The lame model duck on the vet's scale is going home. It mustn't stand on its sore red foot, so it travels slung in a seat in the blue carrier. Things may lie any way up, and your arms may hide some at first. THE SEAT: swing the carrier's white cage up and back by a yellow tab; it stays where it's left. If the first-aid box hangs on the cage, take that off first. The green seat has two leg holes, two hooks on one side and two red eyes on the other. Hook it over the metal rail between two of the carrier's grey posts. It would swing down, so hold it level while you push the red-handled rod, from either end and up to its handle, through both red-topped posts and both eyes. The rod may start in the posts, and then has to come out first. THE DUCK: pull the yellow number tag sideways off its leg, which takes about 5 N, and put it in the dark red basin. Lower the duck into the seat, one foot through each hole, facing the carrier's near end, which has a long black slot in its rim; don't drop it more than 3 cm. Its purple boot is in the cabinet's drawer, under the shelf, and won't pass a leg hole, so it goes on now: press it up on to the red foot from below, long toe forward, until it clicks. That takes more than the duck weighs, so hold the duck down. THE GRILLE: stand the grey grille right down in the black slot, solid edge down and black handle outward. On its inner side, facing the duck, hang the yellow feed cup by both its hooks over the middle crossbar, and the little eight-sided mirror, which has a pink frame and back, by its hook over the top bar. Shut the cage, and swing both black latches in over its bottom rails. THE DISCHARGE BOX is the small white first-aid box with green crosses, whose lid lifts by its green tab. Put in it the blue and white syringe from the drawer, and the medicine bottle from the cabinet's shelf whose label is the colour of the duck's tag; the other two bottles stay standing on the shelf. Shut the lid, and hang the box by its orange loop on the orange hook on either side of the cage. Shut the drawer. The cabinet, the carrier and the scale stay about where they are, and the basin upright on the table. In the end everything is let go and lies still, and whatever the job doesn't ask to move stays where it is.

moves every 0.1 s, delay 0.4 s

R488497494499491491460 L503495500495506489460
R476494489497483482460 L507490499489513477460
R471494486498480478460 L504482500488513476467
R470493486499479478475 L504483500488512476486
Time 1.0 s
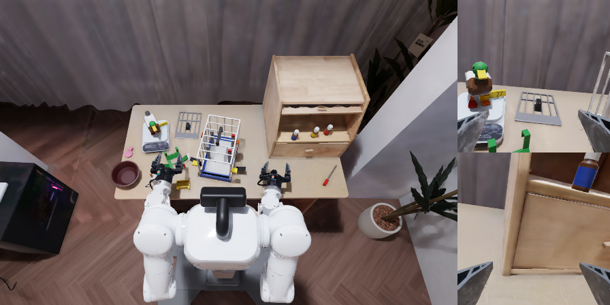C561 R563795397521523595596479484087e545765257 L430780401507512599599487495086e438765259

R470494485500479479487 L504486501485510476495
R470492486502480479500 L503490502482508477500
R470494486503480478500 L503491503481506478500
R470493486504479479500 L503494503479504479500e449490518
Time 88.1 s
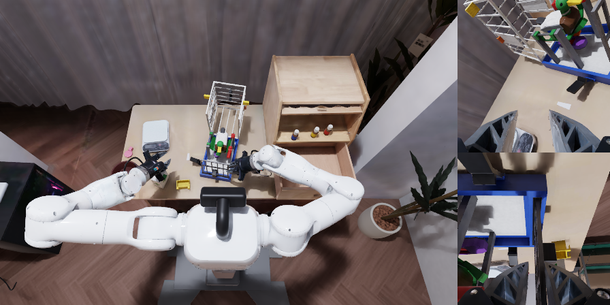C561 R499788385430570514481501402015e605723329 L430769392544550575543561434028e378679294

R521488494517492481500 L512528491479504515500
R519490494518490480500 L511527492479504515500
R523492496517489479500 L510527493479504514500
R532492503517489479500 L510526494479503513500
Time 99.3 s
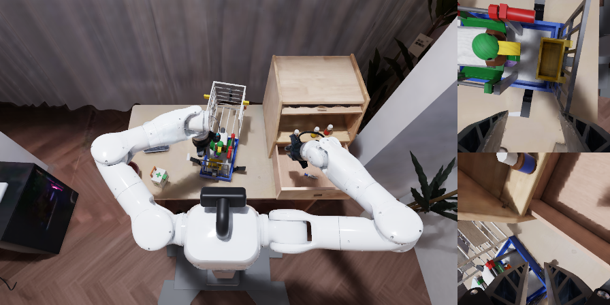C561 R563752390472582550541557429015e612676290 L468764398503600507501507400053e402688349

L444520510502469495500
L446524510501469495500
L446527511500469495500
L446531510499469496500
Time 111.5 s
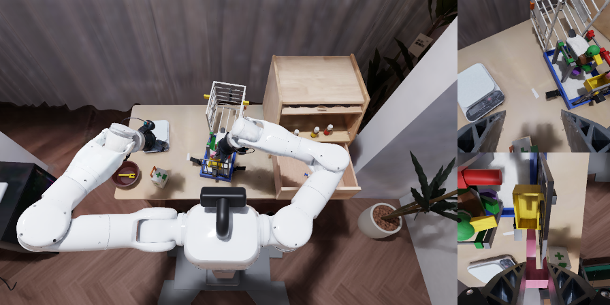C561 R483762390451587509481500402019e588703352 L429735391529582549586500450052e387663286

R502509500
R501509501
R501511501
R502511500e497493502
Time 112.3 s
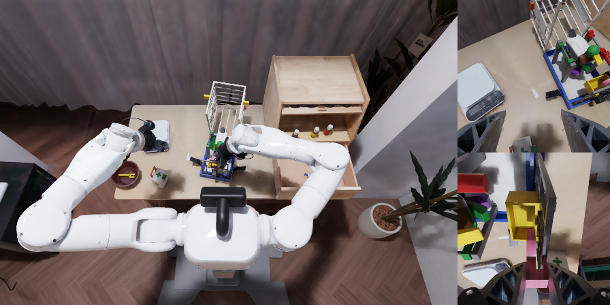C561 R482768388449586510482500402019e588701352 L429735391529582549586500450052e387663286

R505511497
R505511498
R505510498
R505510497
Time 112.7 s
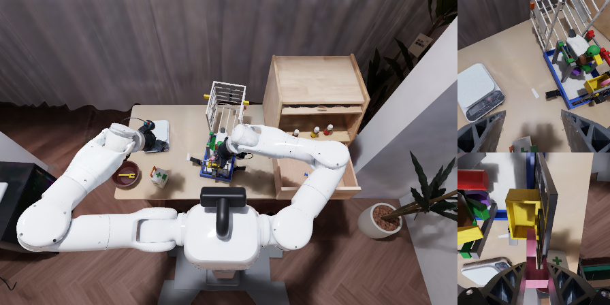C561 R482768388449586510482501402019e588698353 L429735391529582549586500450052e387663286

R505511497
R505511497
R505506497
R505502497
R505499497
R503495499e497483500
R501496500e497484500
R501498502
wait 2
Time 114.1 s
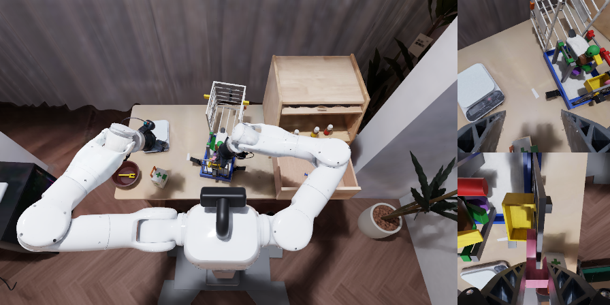C561 R483768388451587508482499402019e587694352 L429735391529582549586500450052e387663286

R500507500
R500508500e495492502
R500508501e495490502
R502507502
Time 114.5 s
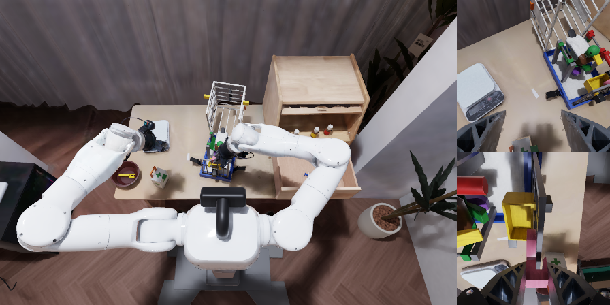C561 R483768388451587508482499402019e587694352 L429735391529582549586500450052e387663286

R501504502
R500502501
hold
hold
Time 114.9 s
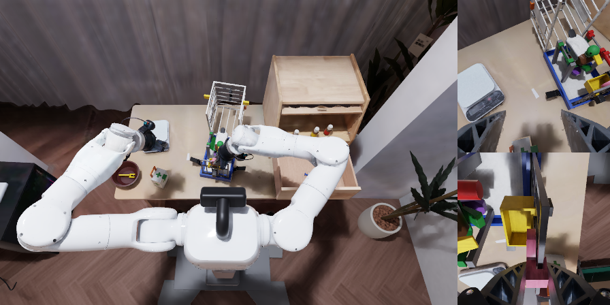C561 R483771387451587508482499402019e586692353 L429735391529582549586500450052e387663286

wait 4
R500500501500500499536 L500500500500500500476
R500500501500500499536 L500500500500500500476
R500499500500500500527 L500500500500500500488
R501499500500500500508
hold
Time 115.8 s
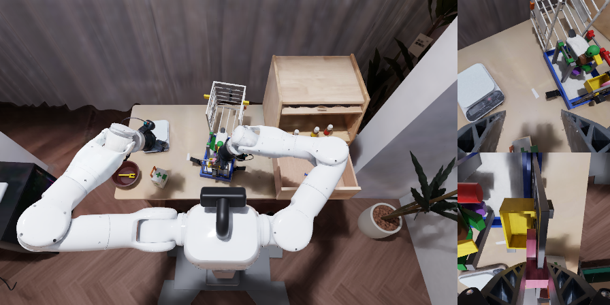C561 R483772387451587508482499402022e586692353 L429735391529582549586500450047e387663286

hold
hold
R512485498 L512502519505510506500
R525470497501500501500 L523504538511520512500
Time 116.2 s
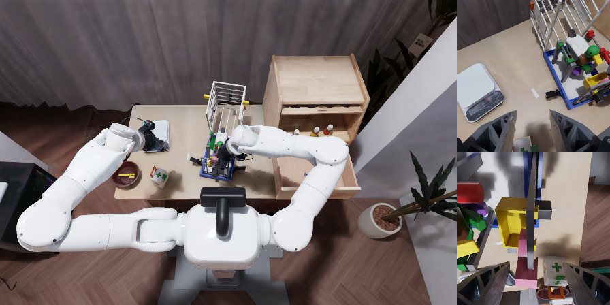C561 R483772388451587508482499402053e586692353 L429735391529582549586500450029e387663287

R542475499504503504500 L530505544512522512500
R555487497504505506500 L530506545512522513500
R562494496503507507500 L529507544512522514500
R562494497505507508500 L528508544512521515500
R561495497505509508500 L527507544511521515500
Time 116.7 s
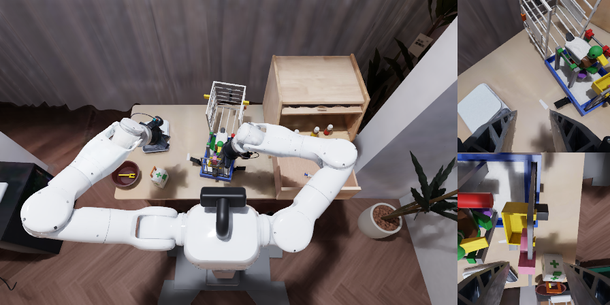C561 R490765387450586509482500402053e592690346 L435736402529580553575516435029e386664297

R561496497505510508500 L527507545512521515500
R561497500505512509500 L527507546513519516500
R561498502506514510500 L527507545513519516500e527505542
R561499506507516511500 L527506546513520517500e527510539
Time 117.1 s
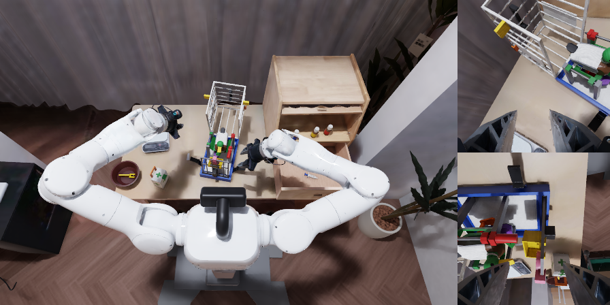C561 R515762385443580520474505404053e611695322 L448738421531575558544543421029e394659317

R562501509507518511500 L526506546513518516500
R563505514507520511500 L527505546513518517500
R562507518507521511500e494499470 L526505546513518518500
R560509524507522511500e497492485 L514502528508510510500
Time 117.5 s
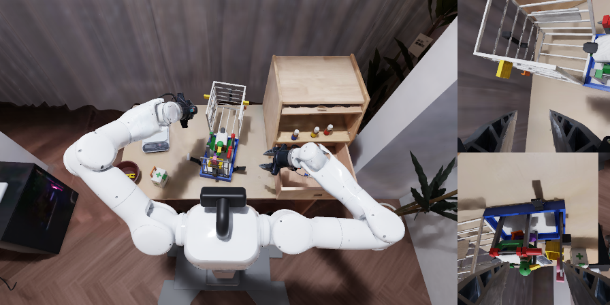C561 R540760385438569537457509410053e617706293 L460740439532571563507565424029e408658335

R559512526506521509500 L502501509e501506505
R557512529506520509500 L497499502e495503500
R555511531506519509500
R552510534506518508500
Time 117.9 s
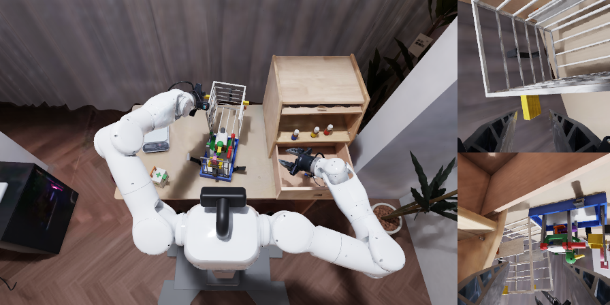C561 R564760392441553562432510427053e615712277 L471742457533566567472575440029e421662348

R551510536507518508500e506490532
R550510536507516507500e506487540
R548514535505515506500
R528510520502509502500
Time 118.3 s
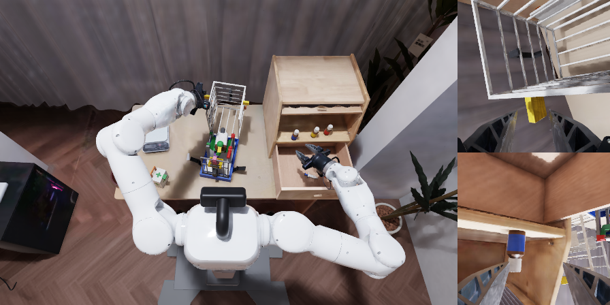C561 R588764404456537582413505451053e615711279 L471742458533566568471575441029e422663349

R507507505
R501502500
hold
hold
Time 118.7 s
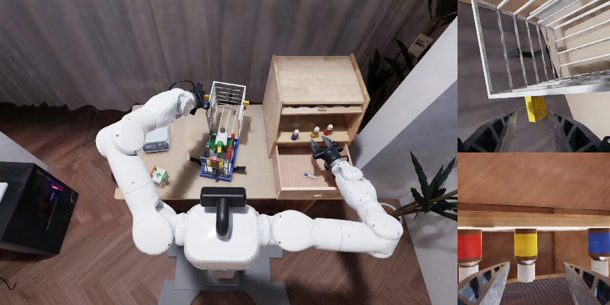C561 R607765418472524593404499471053e617707292 L471742458533566568471575441029e421663349

hold
L504508508
L507516516
L509521519
L508519520
L504510500502500498500
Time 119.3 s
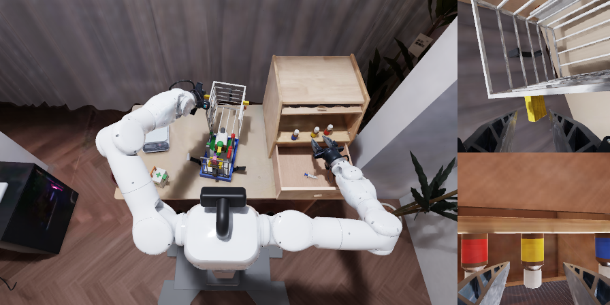C561 R608767419474525593404500473053e617707294 L471742459533566568471575441029e422664350

L499501481504500497500
L495498465505500497500
L494500457506500497500
L493505452505500497500e463496476
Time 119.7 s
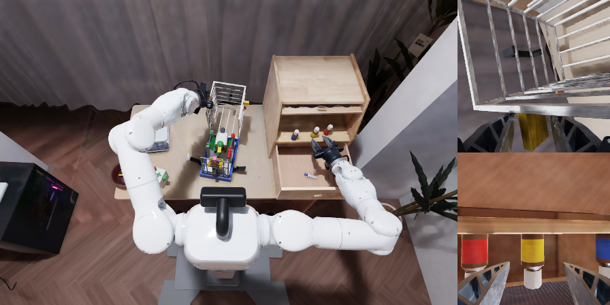C561 R608767419474525593404500473053e617707294 L474749465533565568471576442029e425669355

L493509450505500497500e462503477
L494513451505500496500
L493516451504501497500
L493520451504501497500
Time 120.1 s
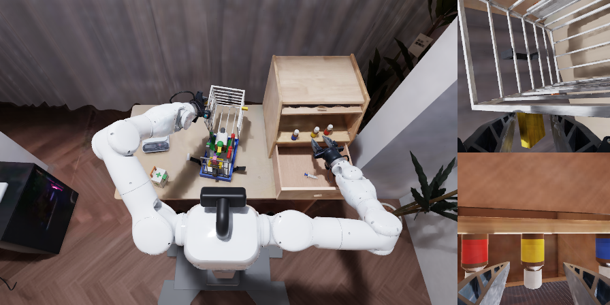C561 R608767419474525593404500473053e617707294 L472747452535556575475583450030e416665348

L493523451504500497500
L492528453504500497500e474525489
L492530456504500497500e476530492
L493534458504500496500
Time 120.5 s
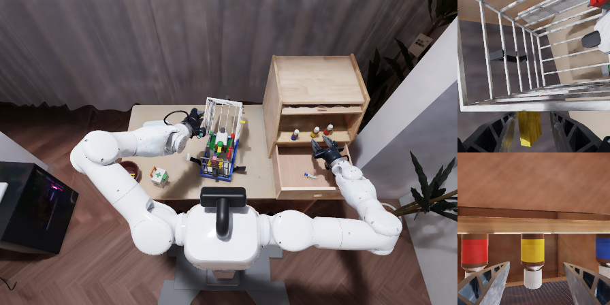C561 R608767419474525593404500473053e617707294 L468750434538545580480589459030e402667340

L493536460504500497500
L492540462504499497500
L493540465505499497500
L493542469504500497500
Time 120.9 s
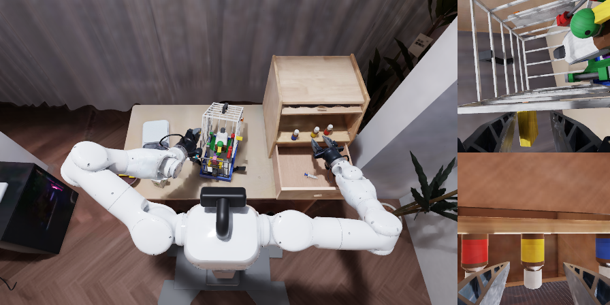C561 R608767419474525593404500473053e617707294 L465758416541535584484594469030e393677336

L493541473504500497500
L494537480504499498500
L496533484503499499500e500538500
L498524491e500527498
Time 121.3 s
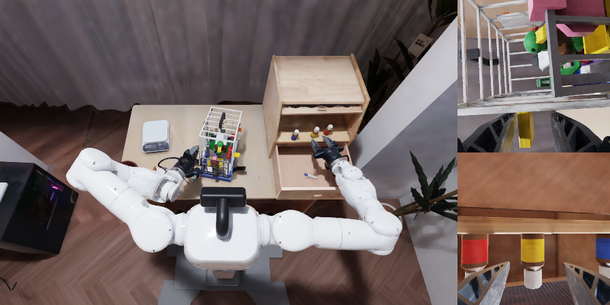C561 R608767419474525593404500473053e617707294 L463770403542525587488597477030e390690338

L497519495
L499509499
L500504499
L496495492
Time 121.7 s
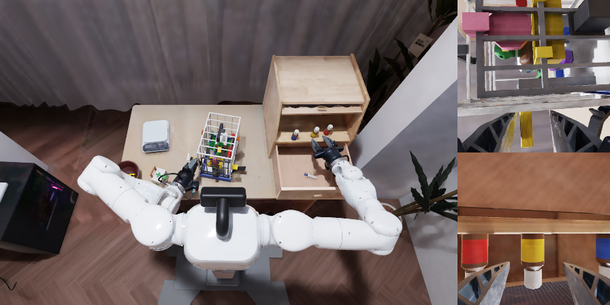C561 R608767419474525593404500473053e617707294 L461785394543518589492598484030e390707340

L492489484
L486489473
L483490465
L489496477e487496479
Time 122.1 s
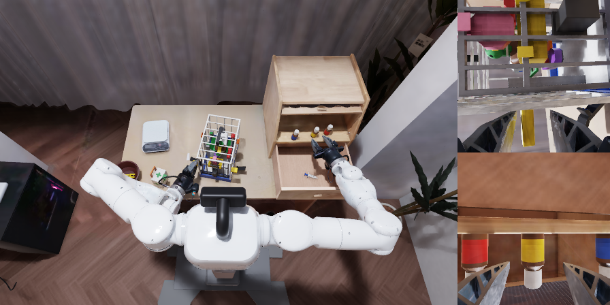C561 R608767419474525593404500473053e617707294 L461788393543517589492598485030e390711340

L497500494e494500489
hold
hold
hold
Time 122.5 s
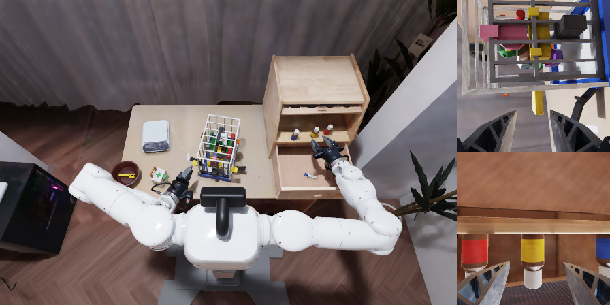C561 R608767419474525593404500473053e617707294 L455783382543517589492598485030e385706332

hold
L493497496496512503470
L487493493493523506470
L480493508494525509485
L483495521494525511500
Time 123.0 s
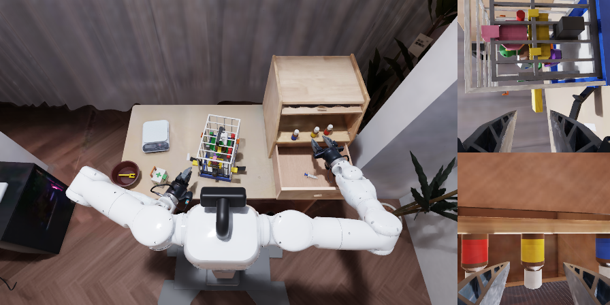C561 R608767419474525593404500473053e617707294 L455783382543518589492598484030e383704330

L487499532495525512500
L490504538496525513500
L492512543496525514500
L494518544495524514500
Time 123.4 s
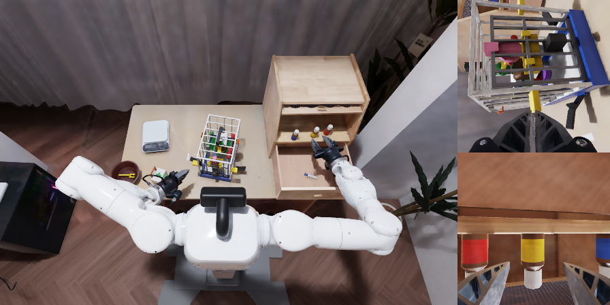C561 R608767419474525593404500473053e617707294 L452781381566530568479595479000e387688332

L494527539495524514500
L493533533496524515500
L491543521496523516500
L491550512496523516500
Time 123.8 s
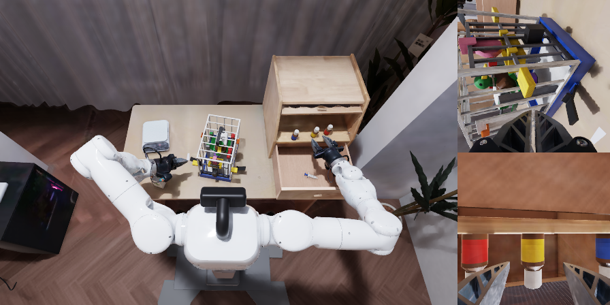C561 R608767419474525593404500473053e617707294 L449785396580548537455588483000e400680345

L495531505497513509500e513532511
L499509504500503502500e500510501
L499499503
hold
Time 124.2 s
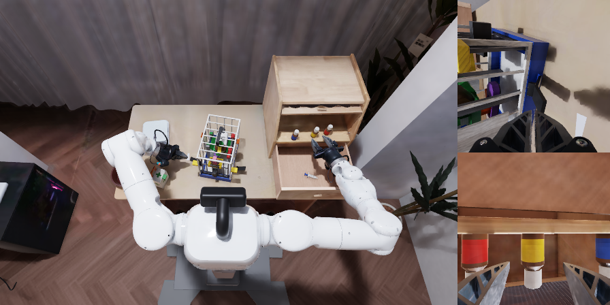C561 R608767419474525593404500473053e617707294 L446800406574567504433574497000e413691358

hold
hold
L508507501
L515515500501499500500
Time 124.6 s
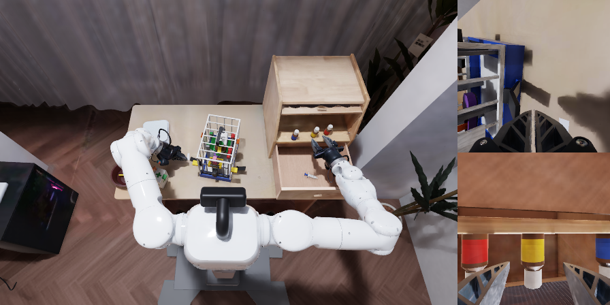C561 R608767419474525593404500473053e617707294 L445805407571571498429571501000e416699360

L516511498
L515502497
L514491498
L514485498
L515484498
L516486497
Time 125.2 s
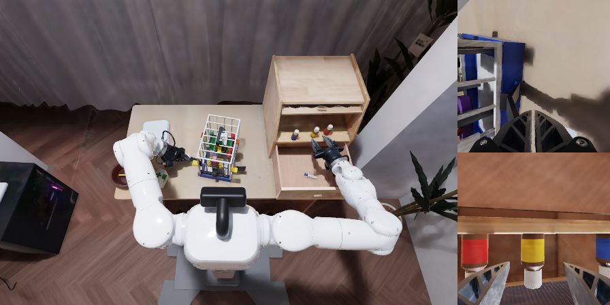C561 R608767419474525593404500473053e617707294 L450809407571571500429571501000e418699361

L517489496
L517491496
L516494497e498492498
L513495497e498495498
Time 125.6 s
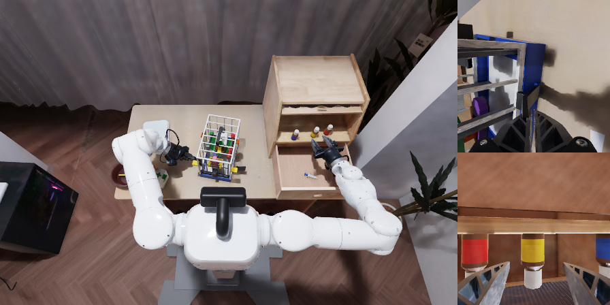C561 R608767419474525593404500473053e617707294 L456804406570571500429570501000e419694361

L508496498
L505498499
L497497500
L489495501
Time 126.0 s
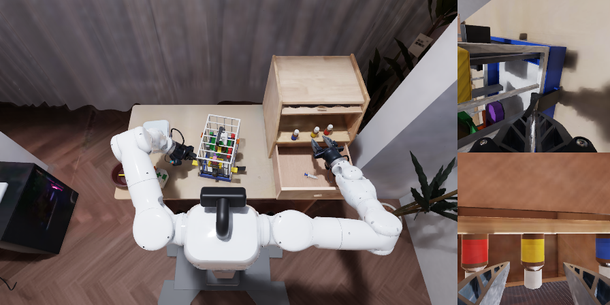C561 R608767419474525593404500473053e617707294 L462801405570571500429570501000e420689361

L481487502
L476480501
L485486501
L495496500
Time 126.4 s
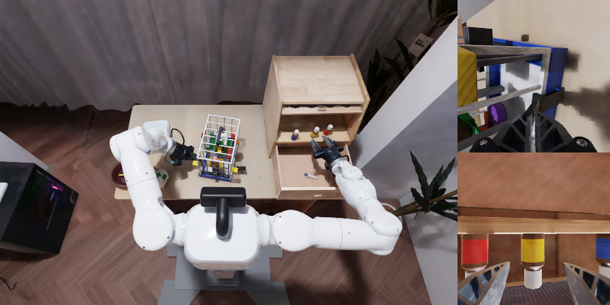C561 R608767419474525593404500473053e617707294 L462801405570571500429570501000e419689360

hold
hold
hold
R497504510500501500500 L491499477501486500500
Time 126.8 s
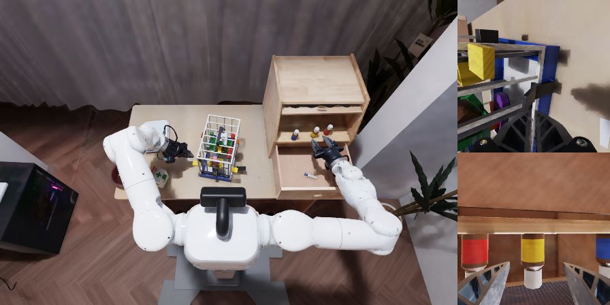C561 R608767419474525593404500473053e617707295 L455795406571571500429571501000e415685357

R494507520500502499500 L481498456502472500500
R490508523 L478497442501468498500
R491508522 L482495444502470497500
R494507517 L481497448503470495500e458493450
R496506512 L480498453504469494500e462504453
R499504506 L480501459504469494500
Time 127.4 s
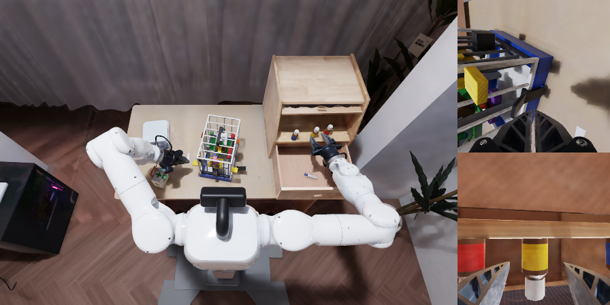C561 R607768424476525594403500475053e617706301 L448794396568571522431571485000e406678348

R500502501 L480502464505470494500
L479504471507470493500
L480506477508470492500
L481509487509470493500
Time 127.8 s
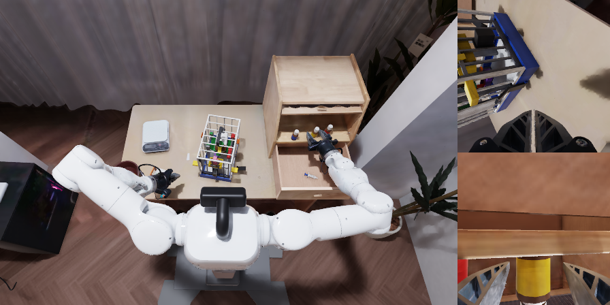C561 R605770431476525594403501475053e616705310 L439793377554564555448577462000e390676330

L482511495510471493500
L482512509512472493500e495573421
L482515518513471494500
L485509513507482497500
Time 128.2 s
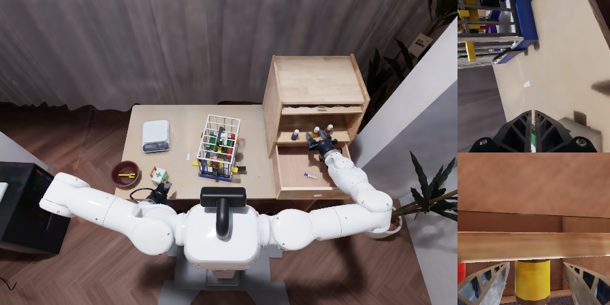C561 R605771431476525594403501475053e616705310 L429795367529551581475586455000e379691312

L495502505502495499500
L498499502
hold
hold
